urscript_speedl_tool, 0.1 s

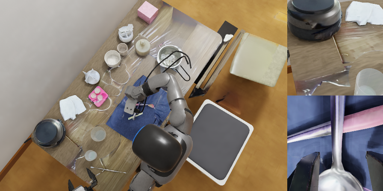R -21 1179 276, 21 98 -2, -90 20 39, 32. L -269 1010 -89, -51 30 80, 83 -5 55, 82. Camera 1202, 0 97 25, 100 0 0

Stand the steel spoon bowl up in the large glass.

speedl(in_tool([-0.002, 0.002, 0.011, 0.00, 0.00, 0.00]), a=5) # right
rq_move(156) # right
speedl(in_tool([0.000, 0.000, 0.000, 0.00, 0.00, 0.00]), a=5) # left
rq_move(0) # left
